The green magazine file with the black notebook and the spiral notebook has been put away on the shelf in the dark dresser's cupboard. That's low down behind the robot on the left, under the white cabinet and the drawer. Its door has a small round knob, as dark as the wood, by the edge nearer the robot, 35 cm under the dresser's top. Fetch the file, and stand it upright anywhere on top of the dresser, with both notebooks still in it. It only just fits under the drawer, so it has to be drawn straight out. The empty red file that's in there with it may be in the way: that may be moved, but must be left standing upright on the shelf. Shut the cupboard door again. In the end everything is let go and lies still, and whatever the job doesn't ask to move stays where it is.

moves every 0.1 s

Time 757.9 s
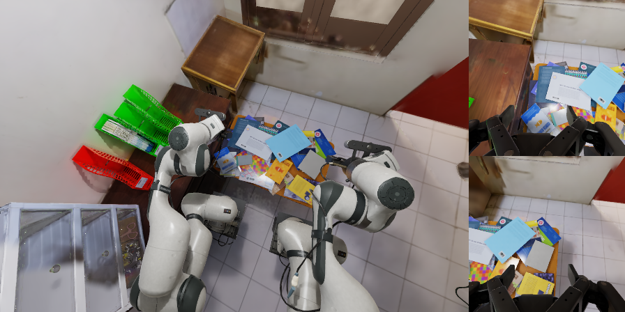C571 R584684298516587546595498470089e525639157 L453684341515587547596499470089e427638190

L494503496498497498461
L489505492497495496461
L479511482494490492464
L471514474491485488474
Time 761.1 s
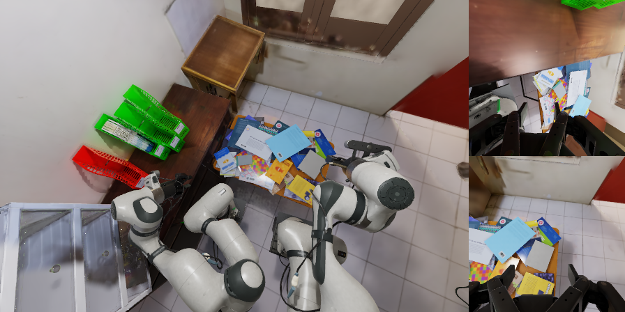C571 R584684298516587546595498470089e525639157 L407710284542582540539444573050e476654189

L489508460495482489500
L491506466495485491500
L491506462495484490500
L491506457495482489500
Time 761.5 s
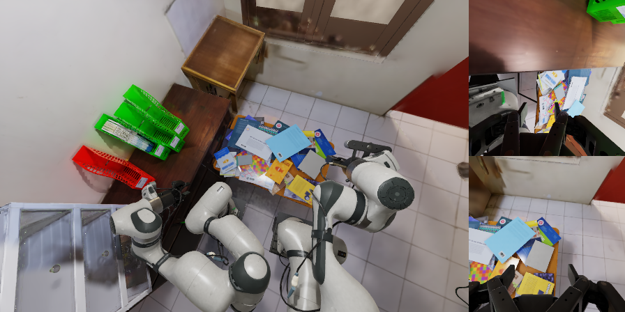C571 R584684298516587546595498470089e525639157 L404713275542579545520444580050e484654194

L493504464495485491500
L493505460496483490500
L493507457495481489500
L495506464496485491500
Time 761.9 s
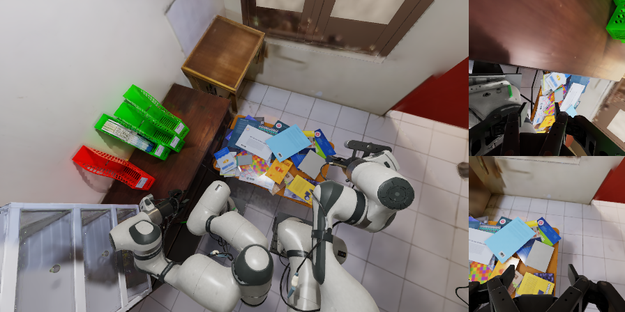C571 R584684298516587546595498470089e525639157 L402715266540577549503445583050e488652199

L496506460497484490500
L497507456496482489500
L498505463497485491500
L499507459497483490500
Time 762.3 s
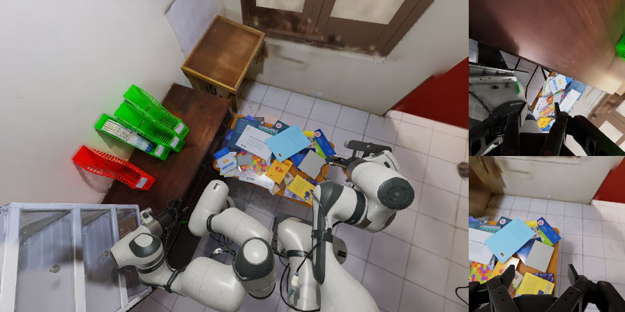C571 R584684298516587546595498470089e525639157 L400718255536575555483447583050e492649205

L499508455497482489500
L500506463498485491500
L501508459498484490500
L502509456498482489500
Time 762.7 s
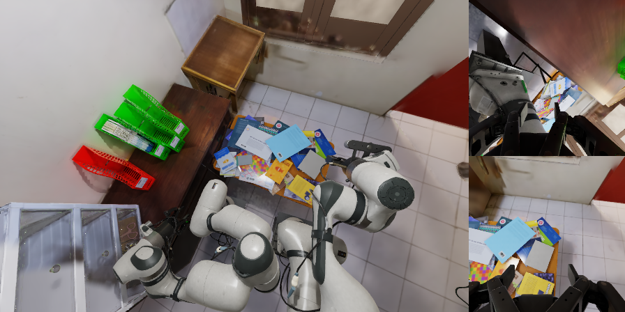C571 R584684298516587546595498470089e525639157 L399720247532573560467449580050e493647210

L502508464498485491500
L502510460498483490500
L502512457498481489500
L501510465498485491500e495492503
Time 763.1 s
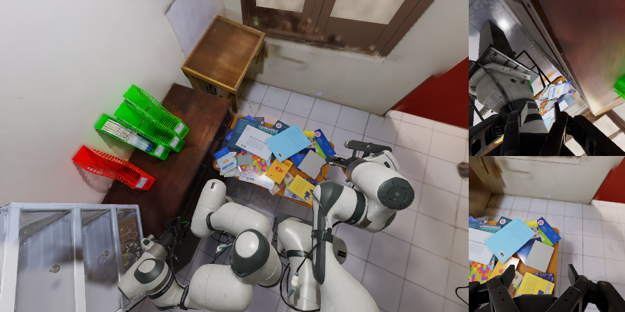C571 R584684298516587546595498470089e525639157 L400723236527571565448454572050e493643213

L500514462499482491500e493491503
L498517460498480491500
L497523456498476490500
L497526453498474490500
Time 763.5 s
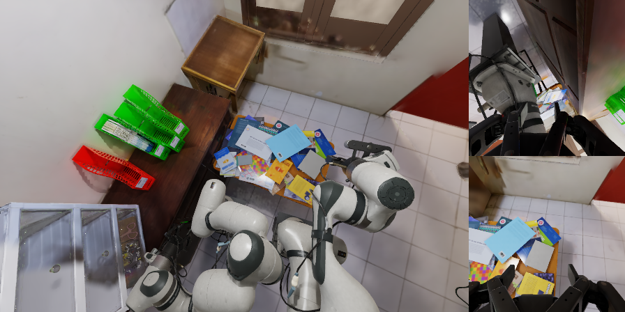C571 R584684298516587546595498470089e525639157 L400727227521569569433458562050e492642214

L497529454498474489500
L497531455497474489500
L496533457497474488500
L496535459497474488500
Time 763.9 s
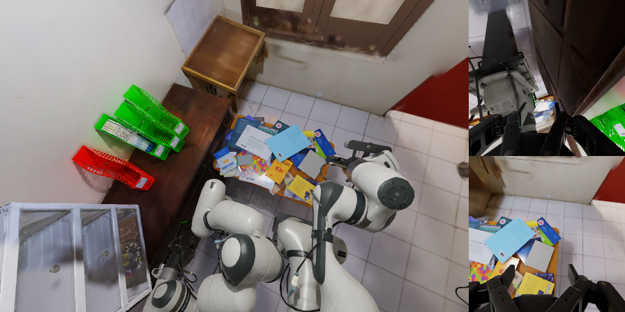C571 R584684298516587546595498470089e525639157 L399737215506568574414466538050e489638215

L495536460497475488500
L494537462497475488500
L492538463497475488500
L491538464498475489500
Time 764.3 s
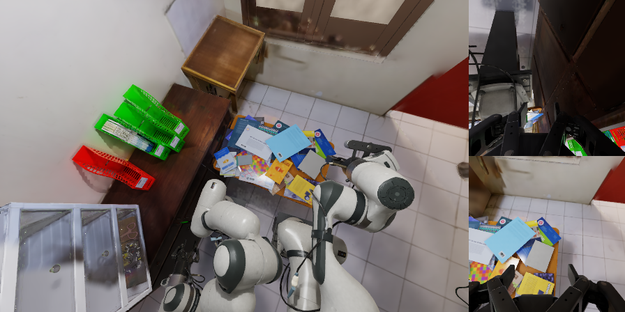C571 R584684298516587546595498470089e525639157 L397748205493569572404476514050e486637213

L491539465498475489500
L491539465498474489500
L491539466498474489500
L491539467499474490500
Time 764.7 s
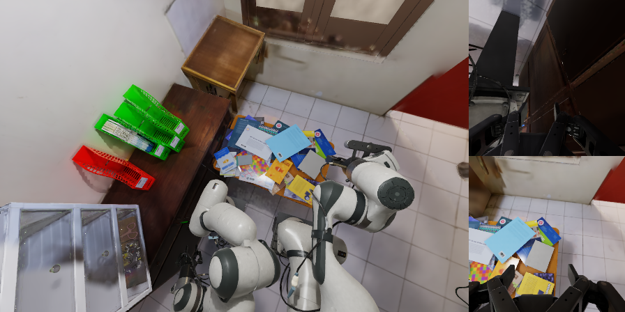C571 R584684298516587546595498470089e525639157 L395760197481571568402485488050e483638208

L492540467499474490500
L492540467499473491500e488508480
L492538469500474491500e489509480
L492534472500477493500
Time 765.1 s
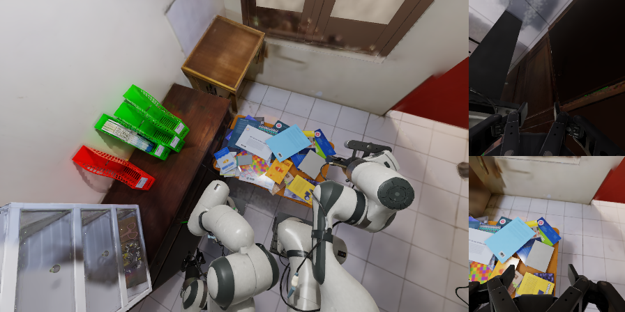C571 R584684298516587546595498470089e525639157 L394771189471574561407493464050e482640204

L492528475500481494500
L492518481500487496500
L491515484501488497500
L491513485501489498500
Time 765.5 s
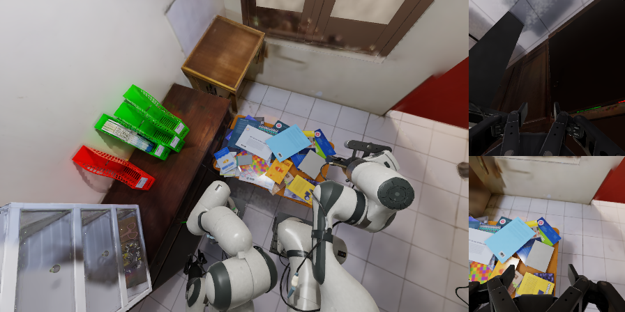C571 R584684298516587546595498470089e525639157 L394777184467576556413498452050e480642201

L491513486501490498500
L491513487501491499500
L490512488501491500500
L490511488501492500500
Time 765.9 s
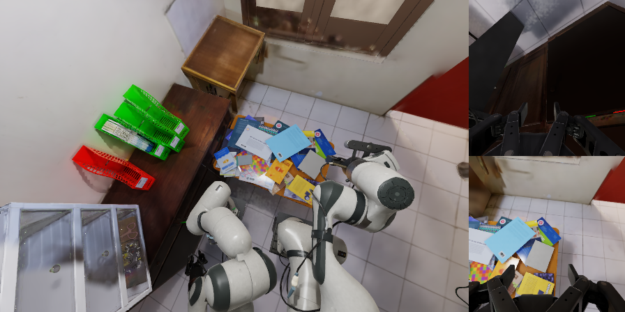C571 R584684298516587546595498470089e525639157 L394781182465577554416500445050e480643200

L490511488501492500500
L491511488501492500500
L491509489501494500500
L491506491501495501500
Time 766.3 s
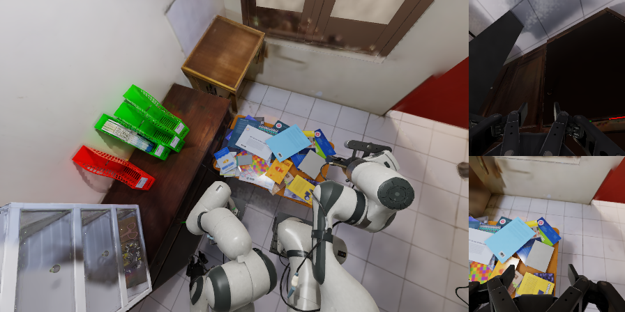C571 R584684298516587546595498470089e525639157 L394783181463577552419501441050e480644199

L491504492500497501500
L491503493500497501500
L492503493
L492503494
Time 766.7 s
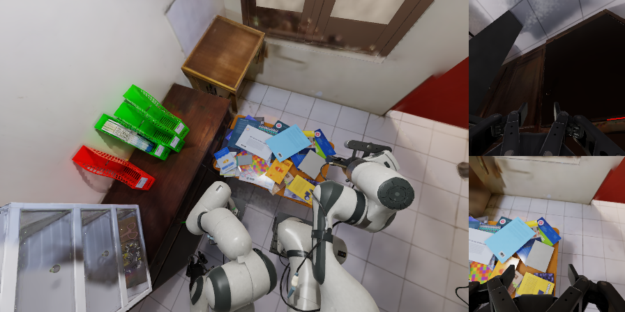C571 R584684298516587546595498470089e525639157 L393783180462577551420500440050e480644198

L493502495
L495502497
L497501498
hold
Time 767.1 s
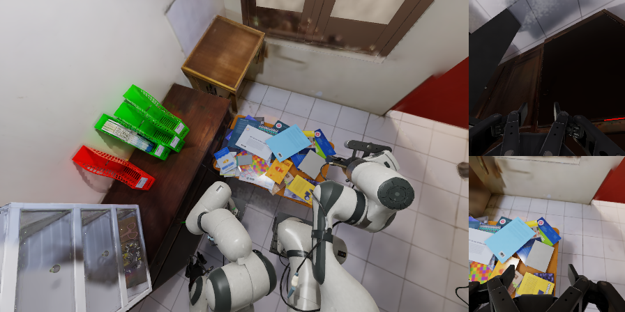C571 R584684298516587546595498470089e525639157 L391784179461577551421500439050e480646197

hold
hold
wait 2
L497506506501498497500
L493512512502495493500
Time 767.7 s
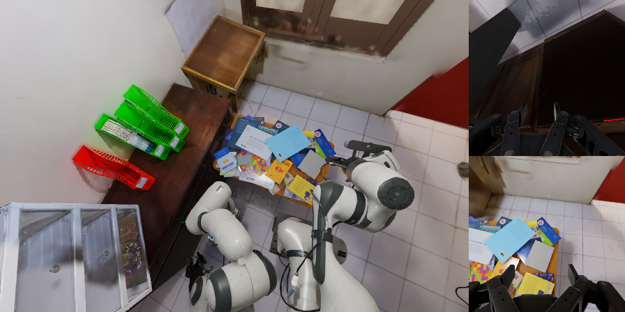C571 R584684298516587546595498470089e525639157 L391784179461577551422501438050e479646196

L486522521504492488500
L481529529505491485500
L483527528505492486500
L482528528505491485500
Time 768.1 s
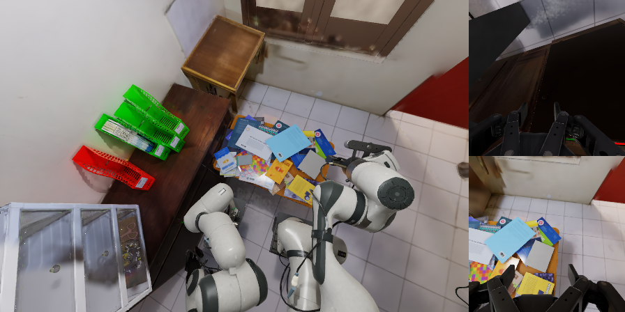C571 R584684298516587546595498470089e525639157 L386791185465578552428513432050e472647191

L483529528505490484500
L486526525504490486500
L485528527504490485500
L483529528504489484500
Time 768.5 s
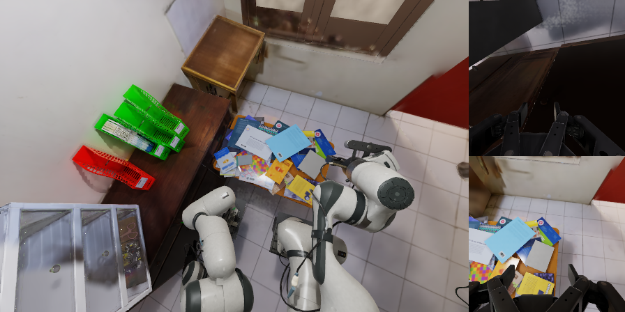C571 R584684298516587546595498470089e525639157 L381800193473581553440528425050e459650184

L485526525504490486500
L483527526504490486500
L482529525504490486500
L482529522504490486500
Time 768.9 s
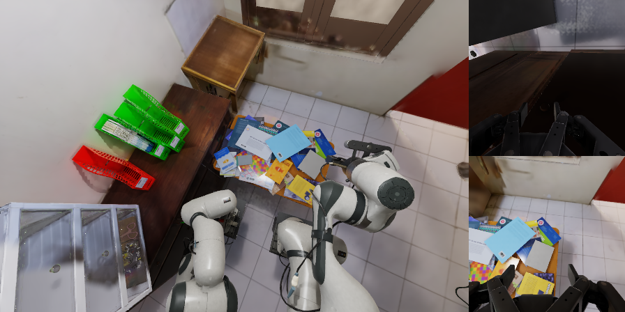C571 R584684298516587546595498470089e525639157 L376808202480582554453540422050e447654179

L480530522503492489500
L479527519502494492500
L481524517502495495500
L486519511501497497500
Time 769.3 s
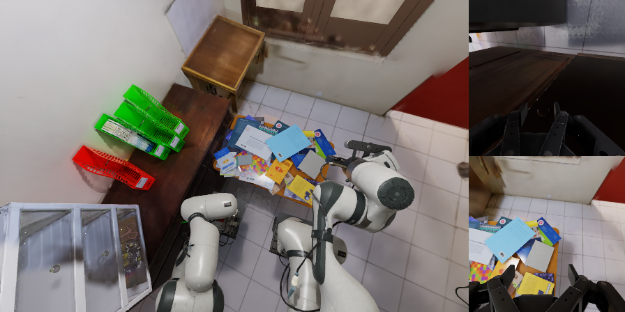C571 R584684298516587546595498470089e525639157 L370816209484582556461546420050e436660176

L488515508501498498500
L490513505
L490510504
L491509504
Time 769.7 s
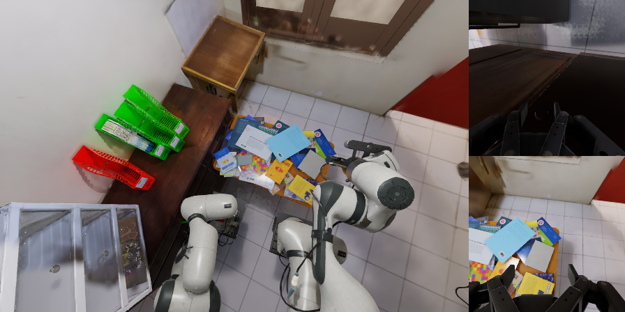C571 R584684298516587546595498470089e525639157 L368819212484581556463548421050e432664174

L492507503
L493506503
L493506503
L493506503
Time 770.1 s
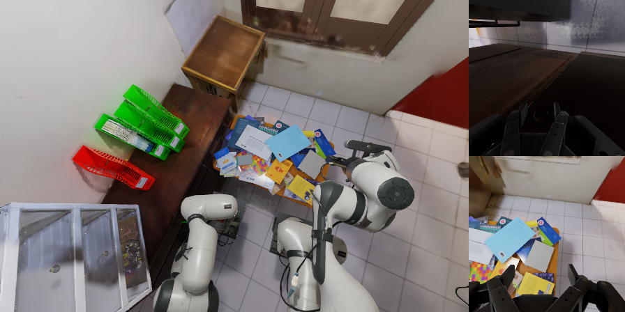C571 R584684298516587546595498470089e525639157 L367821214484581556463548421050e430666174

L493505502
L494504500
L495502499
L496501498
